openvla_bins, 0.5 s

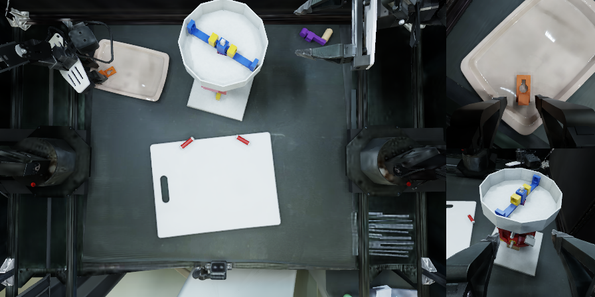R 139 -206 411, -94 1 33, -4 -100 -7, 61. L -359 -223 676, 30 -16 94, 54 84 -3, 37. Camera 701, 1 -3 -100

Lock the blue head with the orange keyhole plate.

128 128 128 128 128 128 255 129 127 130 128 128 128 157
